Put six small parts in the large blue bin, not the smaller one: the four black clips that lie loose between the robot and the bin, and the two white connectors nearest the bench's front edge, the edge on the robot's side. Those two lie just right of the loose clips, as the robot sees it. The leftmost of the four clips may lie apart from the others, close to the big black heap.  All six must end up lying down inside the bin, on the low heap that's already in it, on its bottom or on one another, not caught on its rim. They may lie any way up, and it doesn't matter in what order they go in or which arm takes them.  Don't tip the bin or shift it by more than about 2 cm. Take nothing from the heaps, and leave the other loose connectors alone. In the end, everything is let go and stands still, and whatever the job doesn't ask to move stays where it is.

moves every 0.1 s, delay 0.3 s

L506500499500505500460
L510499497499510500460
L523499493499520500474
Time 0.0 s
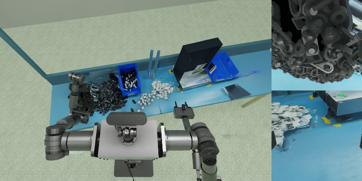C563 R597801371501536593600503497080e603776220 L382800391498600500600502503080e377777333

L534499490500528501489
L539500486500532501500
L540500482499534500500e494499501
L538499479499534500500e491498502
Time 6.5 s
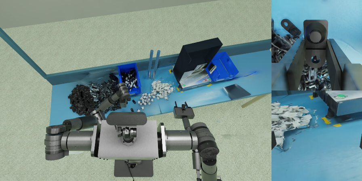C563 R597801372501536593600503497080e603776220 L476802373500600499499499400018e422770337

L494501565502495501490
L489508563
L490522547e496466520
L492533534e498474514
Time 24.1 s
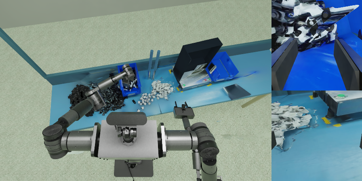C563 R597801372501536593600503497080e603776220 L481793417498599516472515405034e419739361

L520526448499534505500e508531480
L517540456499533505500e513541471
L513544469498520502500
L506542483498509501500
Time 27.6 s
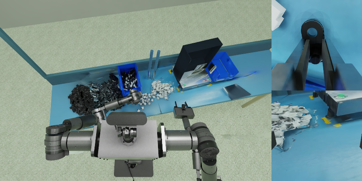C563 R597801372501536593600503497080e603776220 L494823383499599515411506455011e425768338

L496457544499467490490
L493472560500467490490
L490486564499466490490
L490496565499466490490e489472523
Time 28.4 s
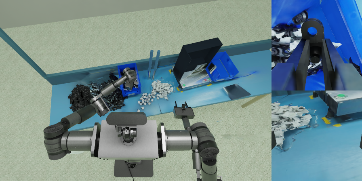C563 R597801372501536593600503497080e603776220 L492796415514598515476518405011e425749354

L495533524499487497490e498483509
L494530515e500480510
L493519512
L496511506
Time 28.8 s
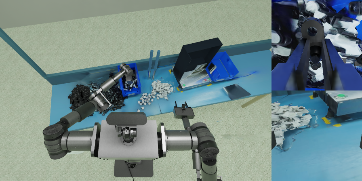C563 R597801372501536593600503497080e603776220 L488809435518596519517516403010e425742358

L500505501
hold
hold
hold
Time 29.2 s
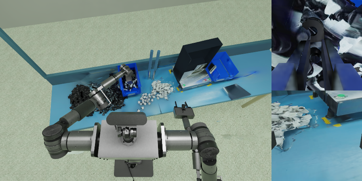C563 R597801372501536593600503497080e603776220 L487816439518596519519516403010e426736360

R494500500499496497462 L500500500500500500526
R487500499498492494462 L500500500500500500526
R474498498497483489483 L500492497500500500512
R463498497496476484500 L501484494
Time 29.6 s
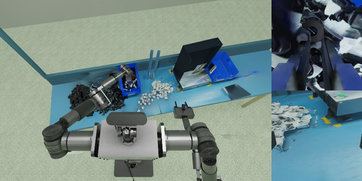C563 R596801371501537593600502498070e605776221 L487817439518597519518516403016e426736360

R460498497495472481500 L502468487e479503506
R457497497495471480500 L503453481e476500508
R458496498496471479500e541506556 L499446480
R457496499496471480500e526512565 L498444476
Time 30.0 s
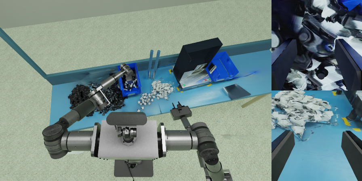C563 R583802370483544588595486526044e621775227 L488811437518597519518515403035e423737361

R457494501496471481500 L487451470
R457493502496471481500 L477457466
R457493504497472482500 L463477465
R455492505497472482500 L453494465
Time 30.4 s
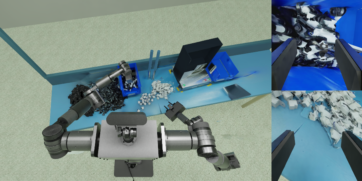C563 R564803367462561570566465566044e637778252 L487788426517597519518516403035e414738363

R454495503497471482500e458513590 L447503465
R453497503497471483500e450505585 L446504465
R451500502496472483500 L446506466
R452502501495471482500 L446506467
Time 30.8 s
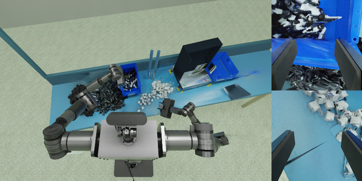C563 R546804365458579545519459589044e632784288 L471779411518596520518517403035e398746361

R452504500495471482500 L446505468
R453507499496471482500 L447505469
R455508498496472482500 L456505474e468517477
R457509498495473482500 L465504479e465501486
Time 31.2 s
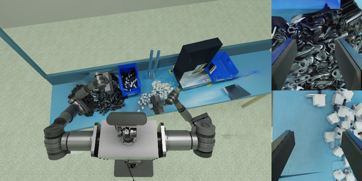C563 R528807364468593520468469590044e610782320 L448780396518596520518517403035e379756354

R464508498496477486500 L478503486
R471507498497482489500 L480501494e405377519
R481505499498489492500e466492505 L473499502503499504500
R487502499499493495500e475498498 L482497505503499504500
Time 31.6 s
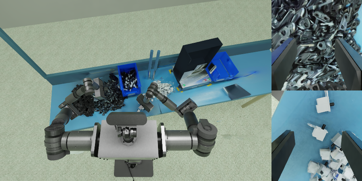C563 R510812362490599504429490569044e587773339 L434783385520597517518513402035e361756348

R492501497499497498500 L497499501
R497500499
hold
hold
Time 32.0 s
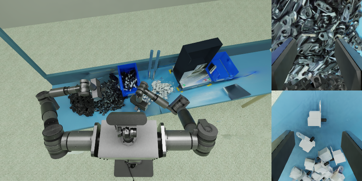C563 R504814362500600500418500557044e574769343 L428782385517597519518516403035e340728353

hold
R501508499
R502516499
R502523499499501500500
R502528499499502500500
R502525498e502514484
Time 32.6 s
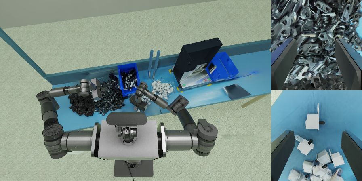C563 R503816362500600500418500557044e574770342 L428782385517597519518516403035e340728353

R502520498e500513485
R500513497
R500508498
R500504500
